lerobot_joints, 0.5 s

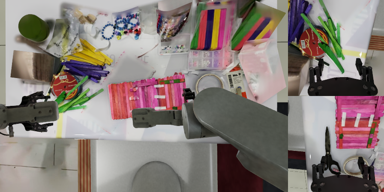R joints 26 25 -77 -83 -28 50 56, 266 -94 89, 0 0 -100, 100 10 0, 69. L joints -37 62 93 -85 -15 14 -31, 261 298 95, 2 -26 -96, -99 -11 1, 68. Camera 304 -2 706, 0 4 -100, 0 -100 -4
{"right_j1.pos": 26.0, "right_j2.pos": 24.9, "right_j3.pos": -77.1, "right_j4.pos": -83.3, "right_j5.pos": -28.5, "right_j6.pos": 50.4, "right_j7.pos": 55.5, "right_grip.pos": 100, "left_j1.pos": -37.3, "left_j2.pos": 61.7, "left_j3.pos": 93.1, "left_j4.pos": -85.0, "left_j5.pos": -14.6, "left_j6.pos": 13.7, "left_j7.pos": -31.2, "left_grip.pos": 98}

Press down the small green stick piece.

{"done": true}
